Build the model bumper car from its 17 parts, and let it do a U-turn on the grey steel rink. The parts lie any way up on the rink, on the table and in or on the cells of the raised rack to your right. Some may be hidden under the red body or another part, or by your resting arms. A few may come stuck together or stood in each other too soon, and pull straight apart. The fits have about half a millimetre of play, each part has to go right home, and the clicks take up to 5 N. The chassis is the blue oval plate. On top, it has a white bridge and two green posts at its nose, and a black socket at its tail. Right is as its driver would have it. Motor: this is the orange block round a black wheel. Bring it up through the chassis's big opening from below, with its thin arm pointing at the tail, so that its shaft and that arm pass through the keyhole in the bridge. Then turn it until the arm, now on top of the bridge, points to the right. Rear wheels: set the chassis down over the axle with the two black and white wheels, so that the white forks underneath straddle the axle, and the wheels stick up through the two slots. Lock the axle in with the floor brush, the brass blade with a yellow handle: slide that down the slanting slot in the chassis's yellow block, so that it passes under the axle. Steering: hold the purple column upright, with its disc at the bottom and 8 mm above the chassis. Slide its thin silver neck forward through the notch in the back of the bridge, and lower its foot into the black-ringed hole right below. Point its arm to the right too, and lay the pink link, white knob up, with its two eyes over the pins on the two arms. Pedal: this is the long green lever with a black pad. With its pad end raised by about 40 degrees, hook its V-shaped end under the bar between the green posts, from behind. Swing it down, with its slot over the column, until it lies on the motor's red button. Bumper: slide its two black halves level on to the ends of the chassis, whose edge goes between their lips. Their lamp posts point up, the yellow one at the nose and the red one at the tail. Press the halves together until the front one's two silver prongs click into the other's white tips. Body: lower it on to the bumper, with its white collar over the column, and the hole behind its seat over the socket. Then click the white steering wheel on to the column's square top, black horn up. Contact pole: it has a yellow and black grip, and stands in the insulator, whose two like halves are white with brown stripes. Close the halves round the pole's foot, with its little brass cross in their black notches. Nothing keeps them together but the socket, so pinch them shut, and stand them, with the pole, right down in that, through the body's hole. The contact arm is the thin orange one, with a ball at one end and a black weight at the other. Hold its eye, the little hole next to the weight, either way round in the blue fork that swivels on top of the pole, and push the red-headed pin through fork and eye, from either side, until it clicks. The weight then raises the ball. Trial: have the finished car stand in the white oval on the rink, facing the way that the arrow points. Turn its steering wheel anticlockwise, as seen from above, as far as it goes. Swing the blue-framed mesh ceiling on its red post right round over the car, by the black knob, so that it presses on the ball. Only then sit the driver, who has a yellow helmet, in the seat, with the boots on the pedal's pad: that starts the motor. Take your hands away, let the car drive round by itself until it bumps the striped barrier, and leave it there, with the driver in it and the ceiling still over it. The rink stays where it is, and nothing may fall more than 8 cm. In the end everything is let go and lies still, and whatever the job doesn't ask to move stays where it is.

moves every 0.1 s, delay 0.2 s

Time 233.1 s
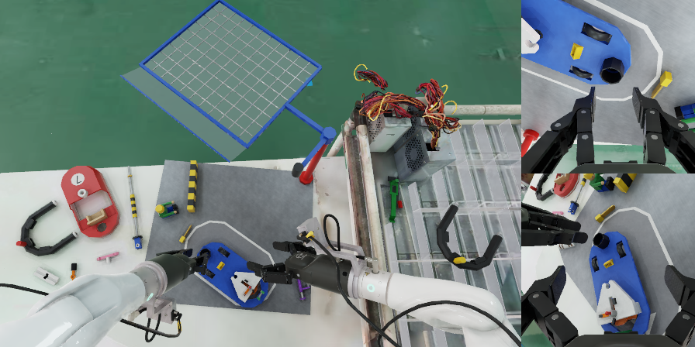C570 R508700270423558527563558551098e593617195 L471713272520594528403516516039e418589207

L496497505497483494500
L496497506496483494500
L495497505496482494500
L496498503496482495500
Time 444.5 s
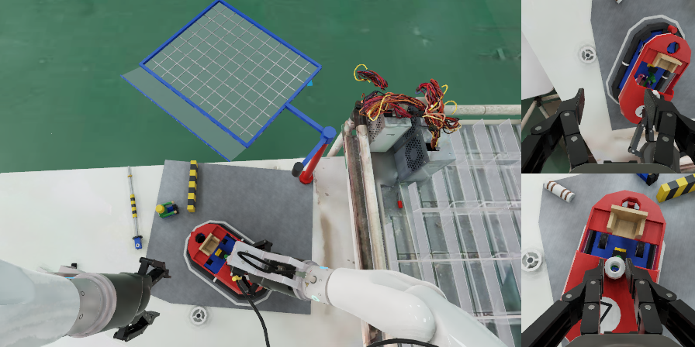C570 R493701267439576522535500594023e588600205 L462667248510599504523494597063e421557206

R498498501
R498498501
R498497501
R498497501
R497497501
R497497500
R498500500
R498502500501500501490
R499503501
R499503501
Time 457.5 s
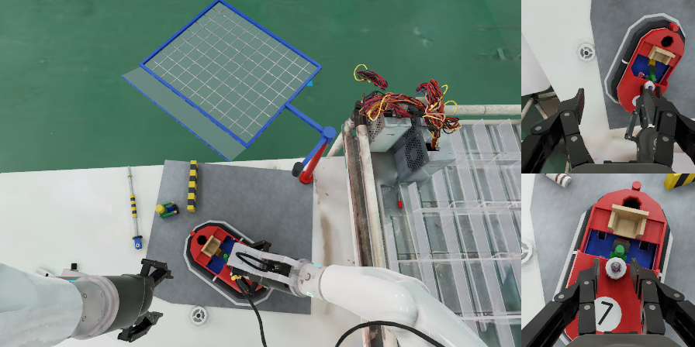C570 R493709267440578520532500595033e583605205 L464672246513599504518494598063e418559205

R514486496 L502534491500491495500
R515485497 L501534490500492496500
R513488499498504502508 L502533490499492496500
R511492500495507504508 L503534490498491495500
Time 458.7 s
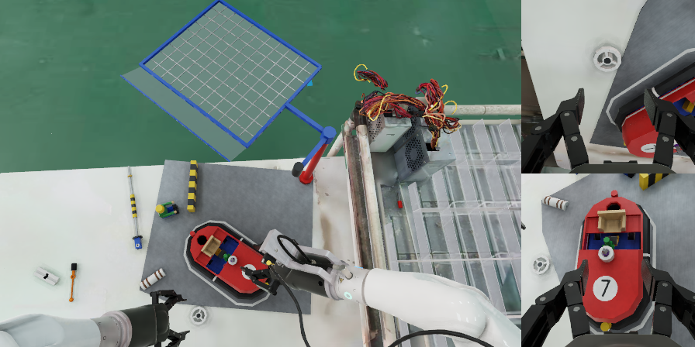C570 R504697268434571523551520583063e597602199 L467713235532595505480501598063e403586197

R509490501491510508514 L506525497501497498500
R507494501494506505510 L505514501
R507494500493506505515 L501505501
R507490500491509508513 L500500503
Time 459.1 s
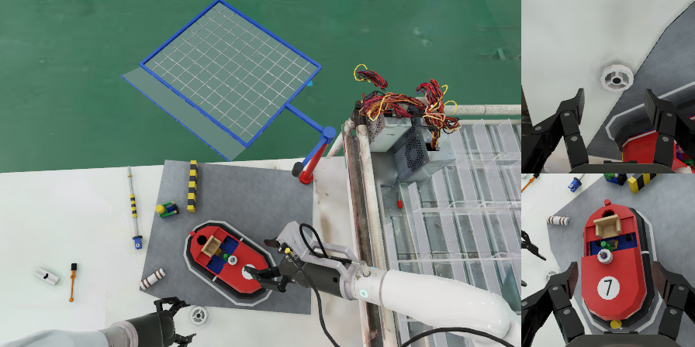C570 R508693269431567525558532575079e600603197 L468723232534594507473502596063e401594194

R506493500494506506509
R506496499495505505511
R505493500493506505509
R506493501493506505507
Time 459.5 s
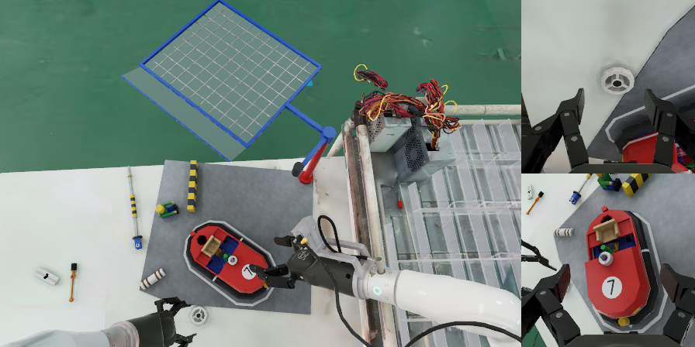C570 R510690270427563526562544566093e602604195 L468723233534594508473502596063e401594194

R503495500497503503500
R502495500497503503500
R504497499495504504500
R505495500495504505500
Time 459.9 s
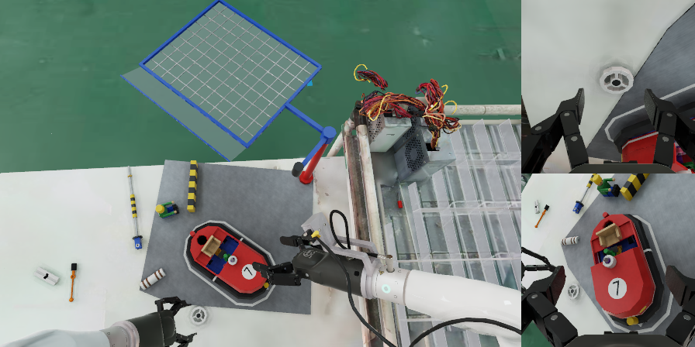C570 R511688270426561527563551558100e603604195 L468723233534594508473502596063e401594194

R504495499495504505500
R503496499496503503500
R501498499498502501500
hold
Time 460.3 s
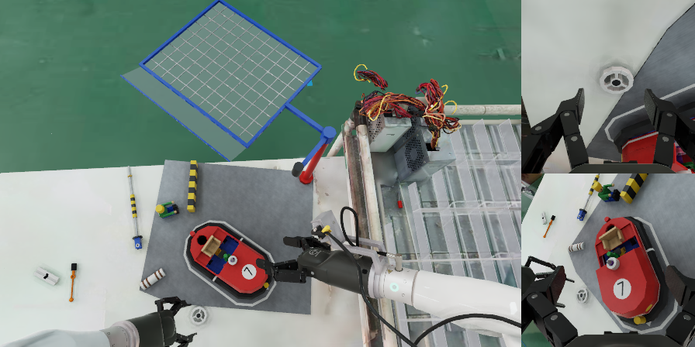C570 R513686271424558528563558551100e603605194 L468723233534594508473502596063e401594194

hold
R502502499
R501502498
R501501499
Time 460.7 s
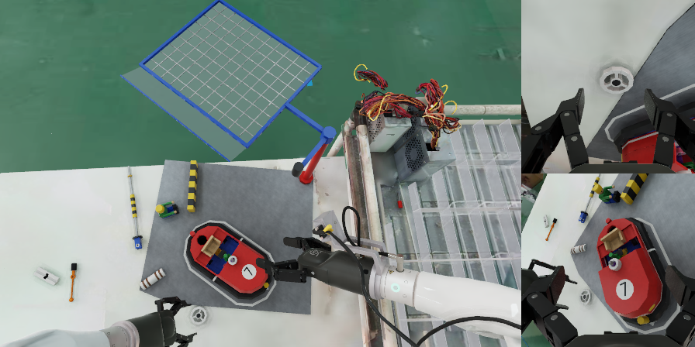C570 R513685271424558528563559550100e604605194 L468723233534594508473502596063e401595194

hold
hold
R499501498
R499501498
R499501498
R499501498
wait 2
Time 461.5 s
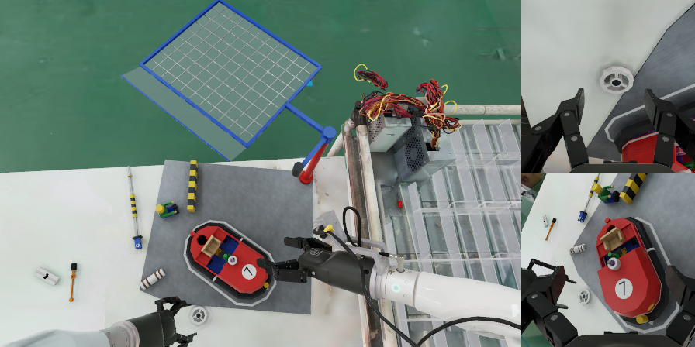C570 R513685271424558528563559550100e604605193 L468723233534594508473502596063e402595194

hold
L502509502501499501492
L504517505503498502492
L506520502502499501494
L507518500501500501500
L503512501
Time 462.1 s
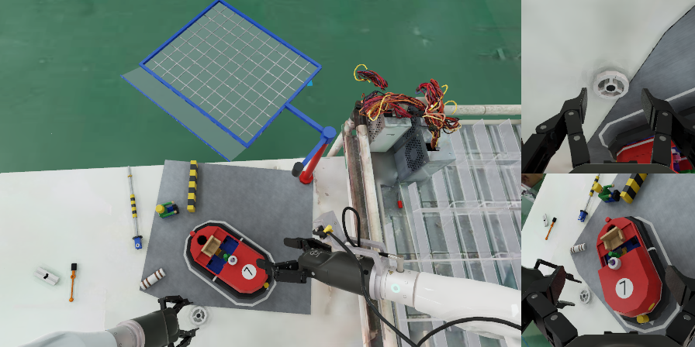C570 R513685271424558528563559550100e604605193 L470728234532594511471499596056e403597195

L502506500
L500505500
L500505500
L500503499500500500460
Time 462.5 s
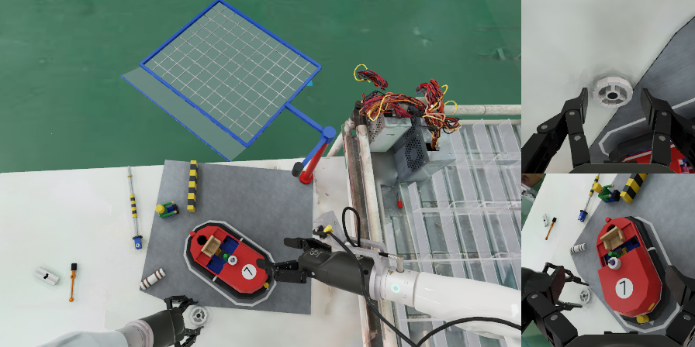C570 R513685271424558528563559550100e604605193 L471731235532594511470498595056e405599196

L500501499500500500460
L500500499500500500460
L499501499500500500460
L499501498500500500460
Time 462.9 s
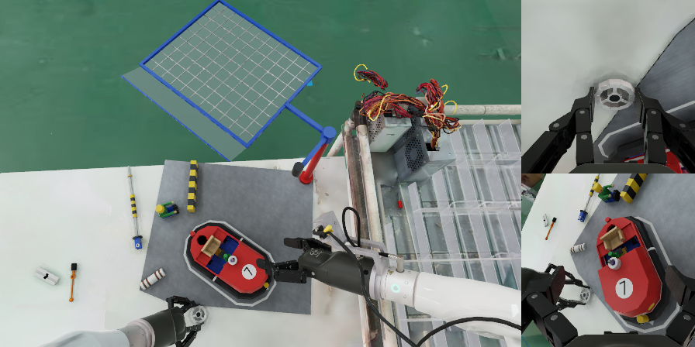C570 R513685271424558528563559550100e604605193 L471732235532594512471498596041e405600196

L499500498500500500460
L498495498
L498490498
L498480500498501500490
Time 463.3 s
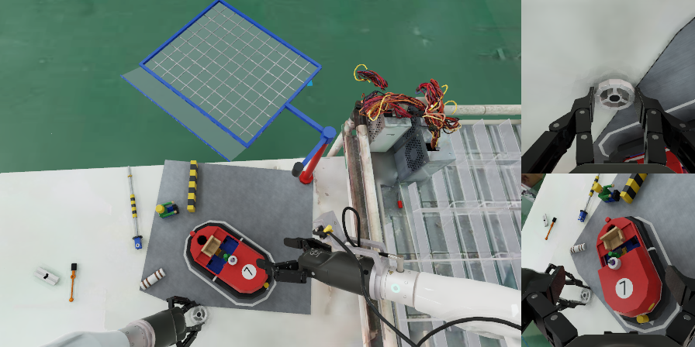C570 R513685271424558528563559550100e604605193 L472731235532594512471498596041e405599196

L497473500497502499490
L499481503
L497494501
L498500497
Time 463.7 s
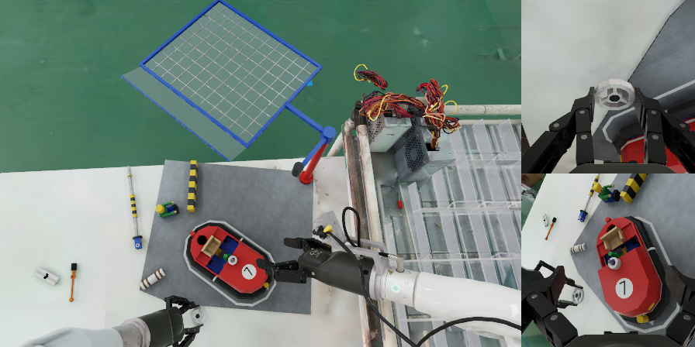C570 R513685271424558528563559550100e604605193 L472723236534594509473500596041e404596196

L498500498
L498500498
L498500498
L498500498
L498500498
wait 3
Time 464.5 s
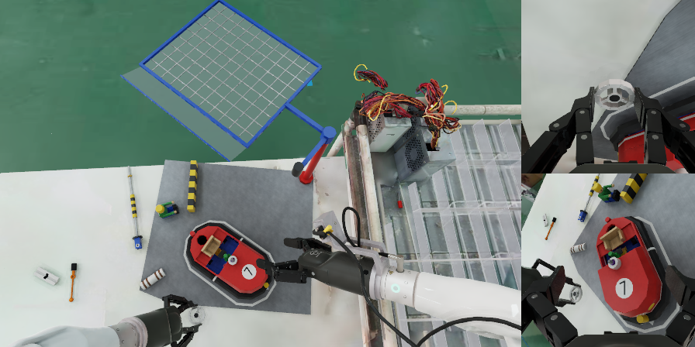C570 R513685271424558528563559550100e605605193 L471723235533594509472501596041e404594196

hold
R503508494504498498490 L505489508500497500490
R505516488509496496490 L511477516499495500490
R508519486510496496493 L515472521500496500490
R509517488510497496481 L517474522501496500490
R508517487511497495483 L516476523501495500490
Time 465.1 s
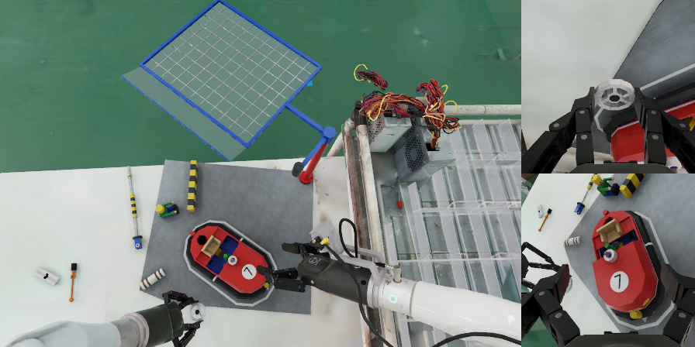C570 R514691266425559530563550559091e608607188 L474716240533594510466502594041e406591199

R507517487511497495487 L517477523501496500490
R508517488510497495480 L517479525501496500490
R508517488510497495482 L519480526501495500490
R508517488510497495488 L519481526501495500490
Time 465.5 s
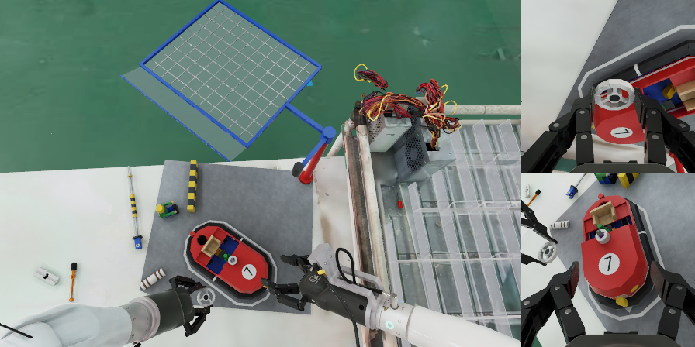C570 R517698260428560535563536569069e614611180 L480707248531594513460501592041e411586204

R508518487510497495480 L520483526501496500490
R508517488510497494483 L521485528500495500490
R507516488509497495488 L521486526500495499490
R505509494505498497500 L514491516500497499490e514502506
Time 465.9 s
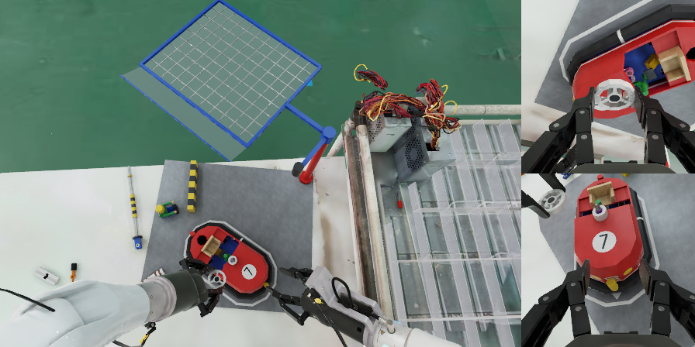C570 R519706254430560540561520577043e616615173 L487701259530594516453500588041e419583208

R505510493505499497500 L509499511500497500490
R504510493508498496500 L508504511500496500490
R505514489506498496500 L510503512500497500490
R505510494505498496500 L508501511501497500490
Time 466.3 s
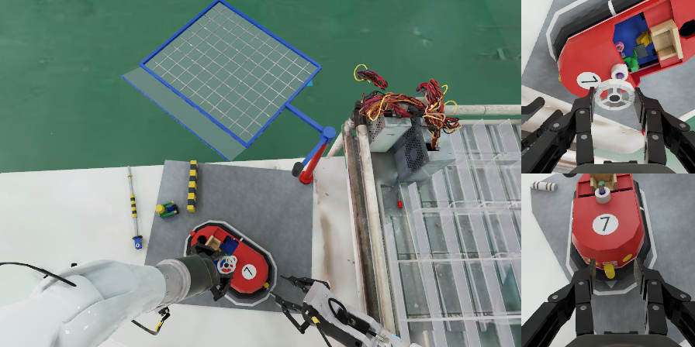C570 R521711250432560543559509580041e618618168 L492699265530594517448501586041e425583211

R504506497504499497500 L508501507
R500505500503500499500 L504503504
R498505502502500499500 L501505502
R496505502 L501506501
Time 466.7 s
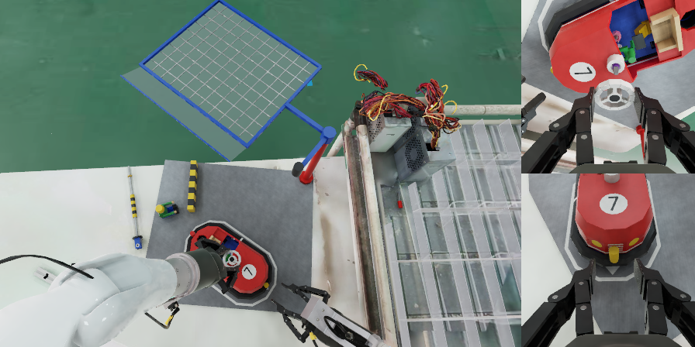C570 R522715248434560545557502582041e618620164 L494699268529594519446500584041e429584212

R495505502501499499500 L501507502
R496505502502499499500 L501507502
R497504502 L501505502
R499501502 L501502502
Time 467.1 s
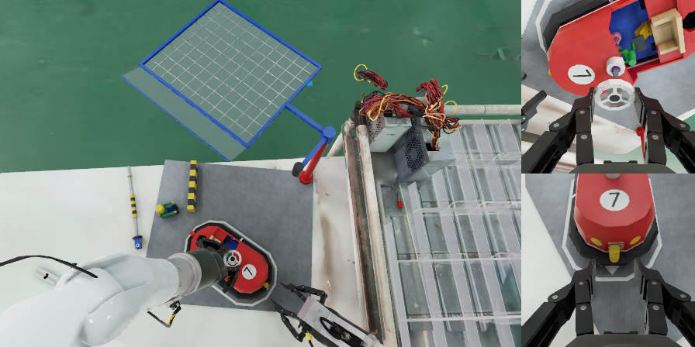C570 R520717248435560545557500582041e617622164 L494702268529594519446500584041e429585212

R499499502
R499499501
R499499501
R499498502
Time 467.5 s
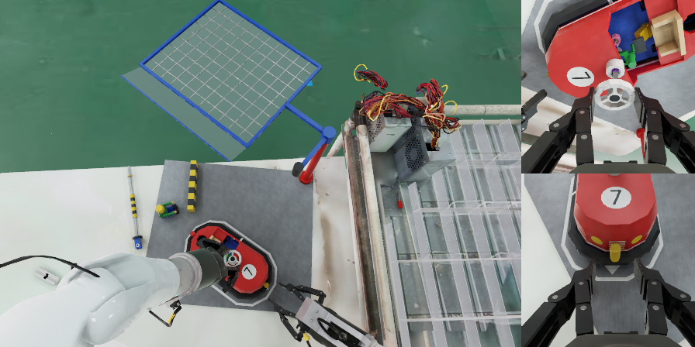C570 R520718248435560546557499582041e616623164 L494702268529594519446500584041e430585212

R499498502
R499498502
R500499501
R500499501
R499499501
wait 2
R496503505499500500487
R493507508499499501487
R492505506500499501490
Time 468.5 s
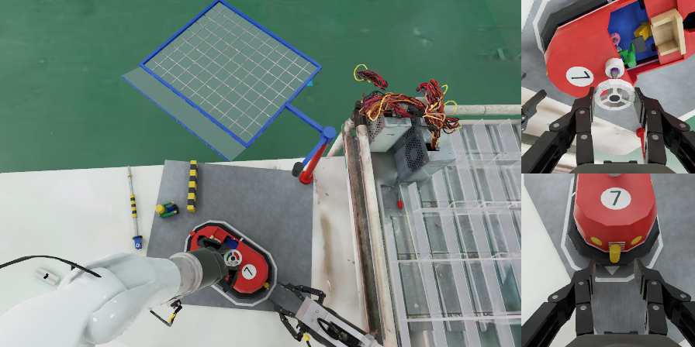C570 R520718249435561545557500582037e615624164 L494702268529594519446500584041e430586212

R492504503
R493504503
R494505504
R494503504
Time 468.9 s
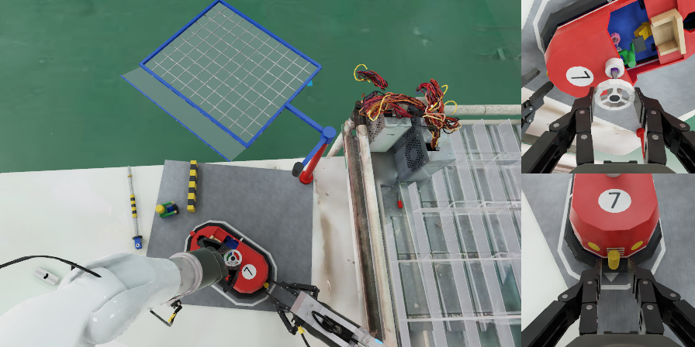C570 R517721251434560545557500582028e612626166 L494702268529594519446500584041e430586212

R495502503
R497502503
R497501503
R496501502
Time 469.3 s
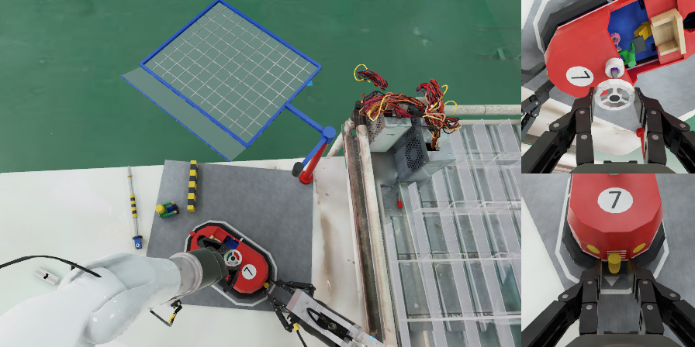C570 R516722252434560545557500582028e610627168 L494702268529594519446500584041e430586212

R497500501500499500473
R499500501500499500473
R500499501500500500484
R500500501500500500489
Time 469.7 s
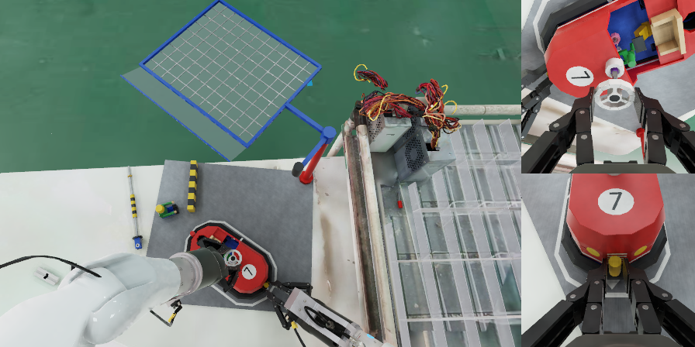C570 R515723253434560544556501583013e610628168 L494702268529594519446500584041e430586212

R500500501500500500489
R500499501500500500489
hold
hold
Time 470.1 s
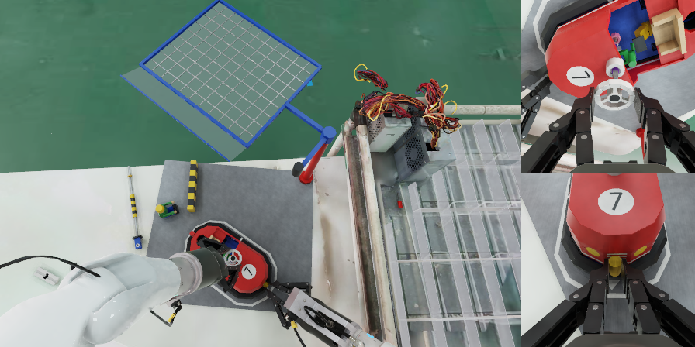C570 R515723253434560544556501583013e609628168 L494702268529594519446500584041e430586212

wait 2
L499503500499499500490
L498505500
L498507498499498499490
L498507497
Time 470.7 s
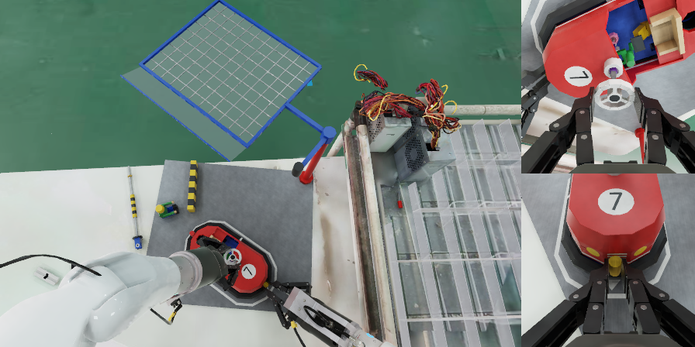C570 R515723253434560544556501583013e609628168 L494703269529594519445500584041e430586212

L498504498
L498501499
hold
hold
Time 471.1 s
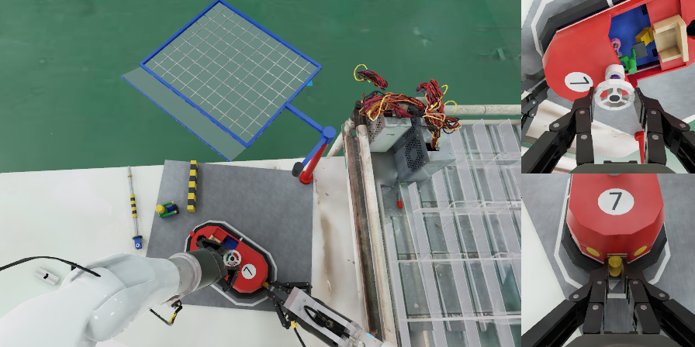C570 R515723253434560544556501583013e609628168 L494705268530594519444501583041e429588212

hold
L498503500
L498505500
L498507500
L499507500
L499507500
L499507500
L499505500
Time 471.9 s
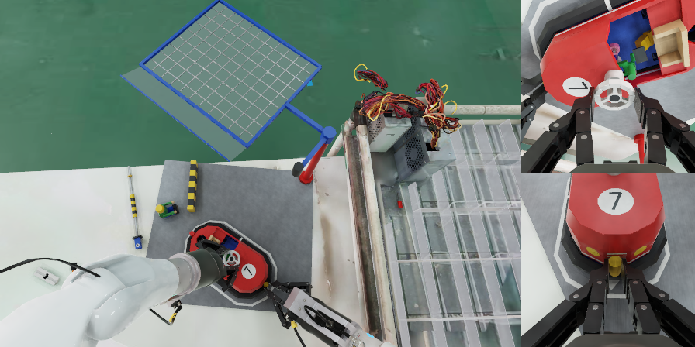C570 R515723253434560544556501583013e609628168 L493707268530594519444501583041e429589212

L500503500
L500503500
L500502499
L499502499
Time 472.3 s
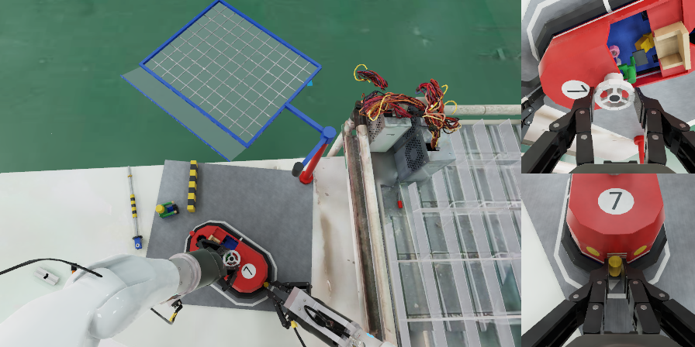C570 R515723253434560544556501583013e609628168 L493708269530594519444501583041e430590212

L499503499
L499503499
L499503499
L499503499
L499502499
L499503499
L499503499
L499503499
L499503499
L499503499
L499503499499493501490
L499503499499487501490
L499502499501487501490
L499503499501486501490
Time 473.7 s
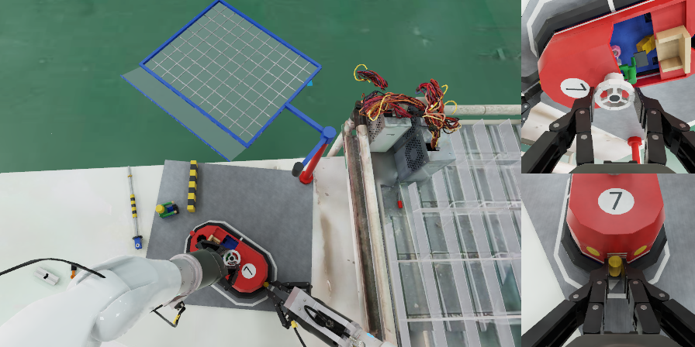C570 R515723253434560544556501583013e609628168 L493708269527594521435502576041e430589212

L499503499500486501490
L500502499500487501490
L500502499500487501490
L499503499501486501490e507505502
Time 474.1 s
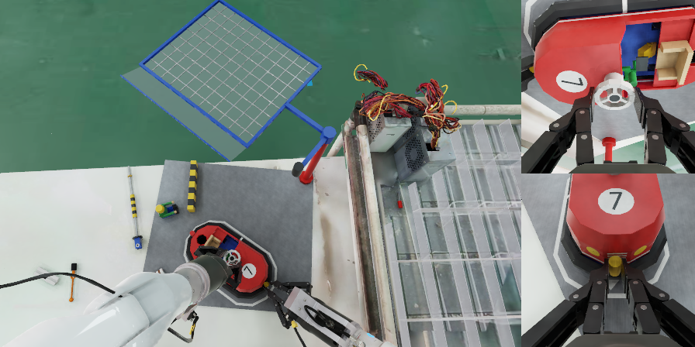C570 R515723253434560544556501583013e609628168 L493708269522594527419502559041e431586213

L500503499501486501490e508507502
L500503499500487501490
L500503499500487501490
L499503499500486501490
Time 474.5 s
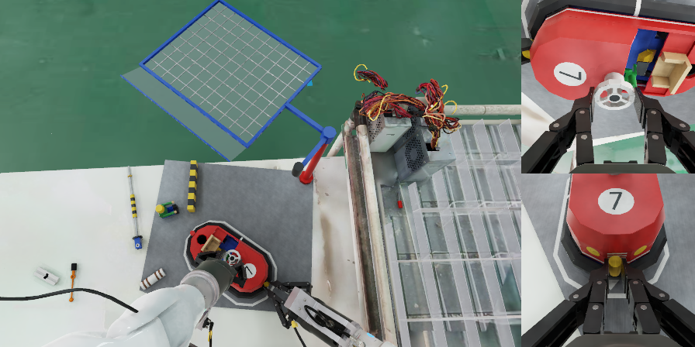C570 R515723253434560545556501583013e609628168 L493708269515594531408502540041e434586214

L499503499500493501490
L500503498e503506500
L499503498e500506499
L499503498
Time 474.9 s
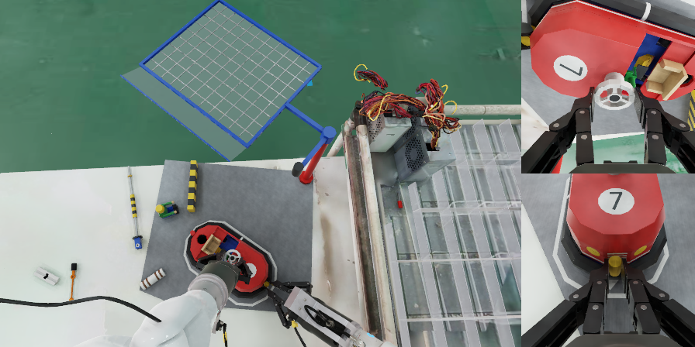C570 R515723253434560545556500583013e610628168 L493708269511594533404501528041e438587214

L499503498
L499503498
L499503498
L499503498
L499503498
L499503498
L499503498
L499503498
L499503498
L499503498499500500514
L499503498499500500512
L499503498500499500510
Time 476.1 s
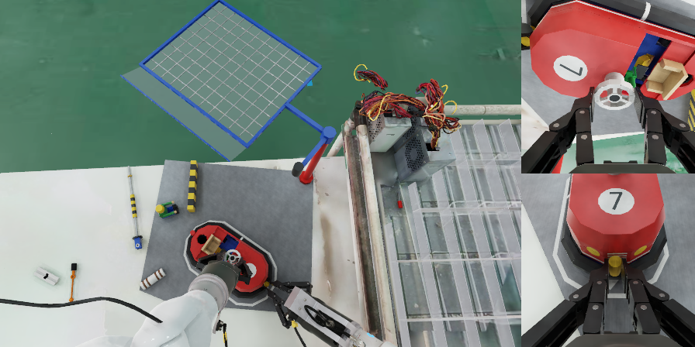C570 R515723253434560545556501583013e610628168 L493708269511594533404501529041e438587214

hold
hold
hold
hold
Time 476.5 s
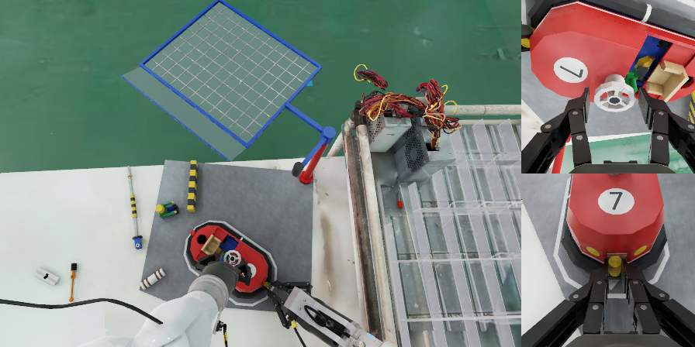C570 R515723253434560544556501583013e610628168 L493709269511594533404501528051e437587214

L499495498
L499489496
L497482495499500500500
L497479493498501499500
L497485497498508500500
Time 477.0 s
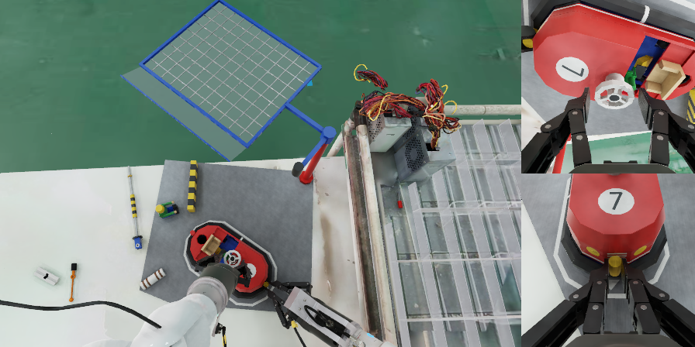C570 R515723253434560544556501583013e610628168 L493705267511594532404501528051e436586214

L497493500499515501500e487501496
L497496502500517501500e486505496
L497497500499517501500
L497497500499517500500
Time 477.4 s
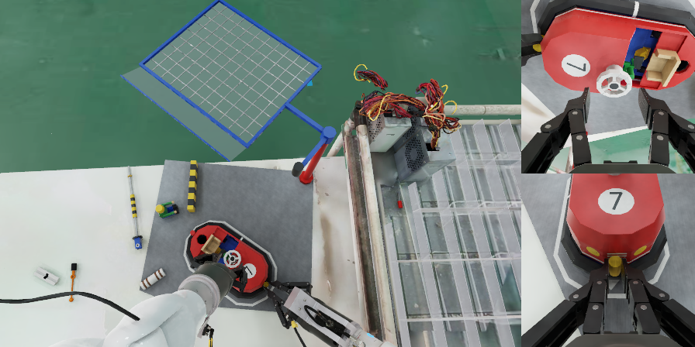C570 R515723253434560544556501583013e610628168 L492701266516594529412500547051e432583213

L498496501500517500500
L497497502501516500505
L499497501501517499505
L498497501501517499505
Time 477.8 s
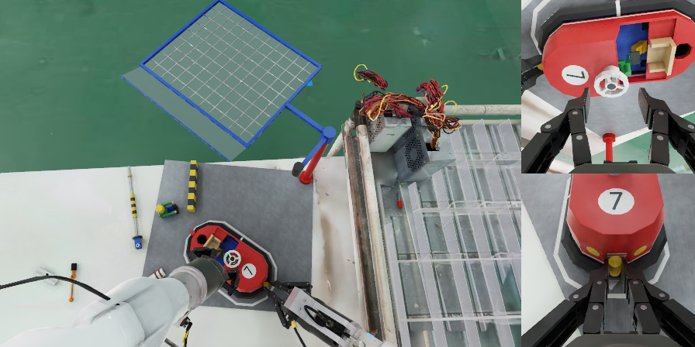C570 R515723253434560544556501583013e610628168 L491700266521595524428498570053e428584212

L498496501501516499500
L498496500501517499500
L498497500501517499500
L497497501501516499500
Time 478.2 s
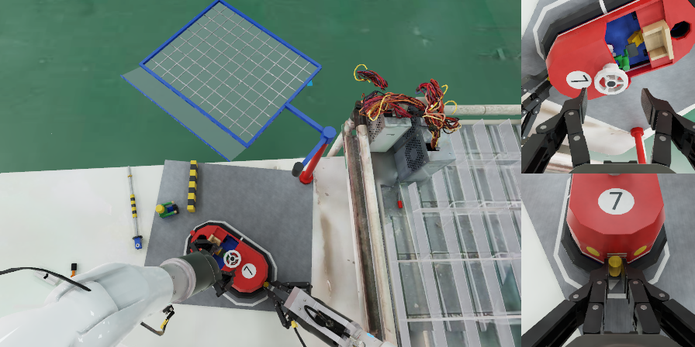C570 R515723253434560544556501583013e610628168 L490699267528594520451496587057e425585211

L498497500502516499500
L500497500502517498500
L500497499502518498500
L501501500501510499500
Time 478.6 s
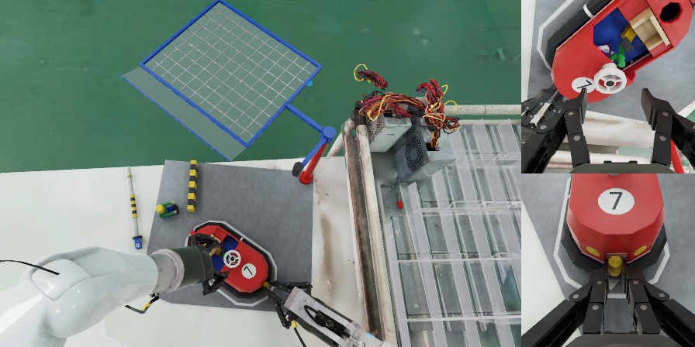C570 R515723253434560544556501583013e610628168 L489698267533593515476493597057e425587211

L506505500500503499500
L507507499500502499500
L506506501500502499500
L504503501
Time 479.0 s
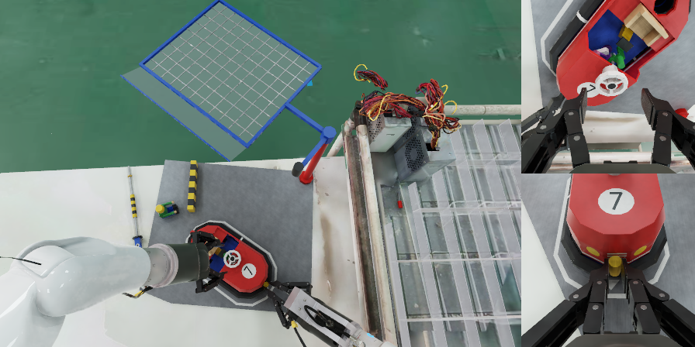C570 R515723253434560544556501583013e610628168 L489699267535593513486492599057e427589211

L504500500
L503499499
L503499499
L503499499
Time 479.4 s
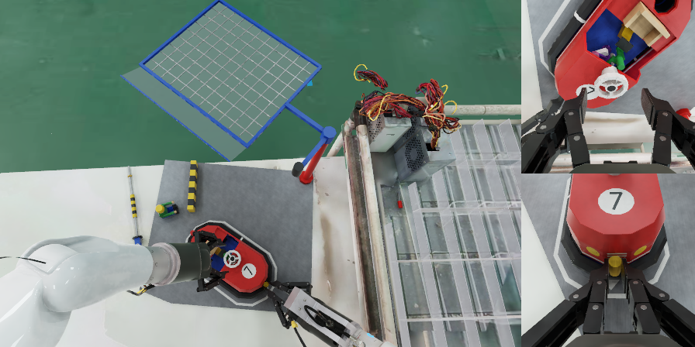C570 R515723253434560544556501583013e610628168 L489700268535593512487492599057e428590211

L503499499
L503499499
L502499500
L502499500
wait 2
L505506500
L508511501
L507511501
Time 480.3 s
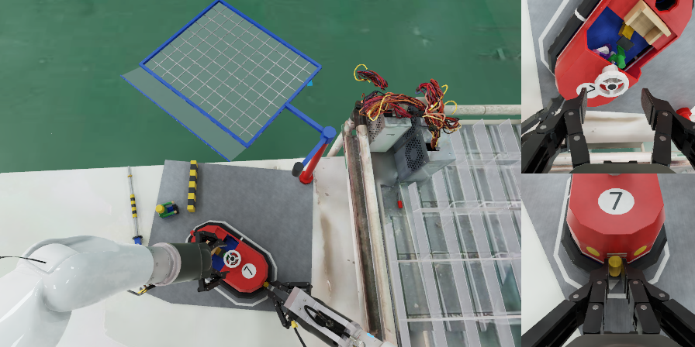C570 R515723253434560544556501583013e610628168 L490701268536593512487492599057e429591211

L504509502
L502508503
L502508502
L502507502
